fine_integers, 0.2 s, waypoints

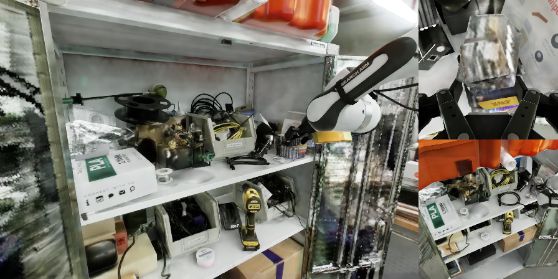R 720 -225 383, 67 -15 -73, -22 -98 -1, 70. Camera 172 452 572, 87 -45 -21, -46 -89 0
72037,-22516,38307,28320,-3215,11296,7041

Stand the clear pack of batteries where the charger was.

72477,-22351,38300,28083,-3350,11564,6677
